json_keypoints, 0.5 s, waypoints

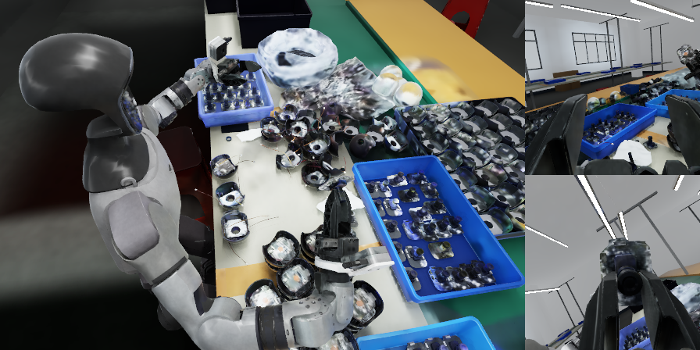R 311 -186 309, 34 75 57, 86 -1 -50, 15. L 297 242 290, 50 -81 30, -82 -56 -13, 56. Camera 105 -407 697, 21 61 -77, 94 -33 0
{"right": {"points": [271.0, -276.0, 240.6, 296.2, -185.5, 317.5, 326.8, -185.9, 299.7]}, "left": {"points": [237.2, 339.1, 253.9, 266.0, 220.8, 285.6, 328.5, 263.0, 295.3]}}

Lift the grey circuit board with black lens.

{"right": {"points": [268.8, -277.3, 240.7, 300.3, -186.7, 313.6, 317.8, -186.9, 303.5]}, "left": {"points": [272.7, 299.7, 237.3, 299.7, 188.1, 289.1, 365.2, 227.5, 283.2]}}
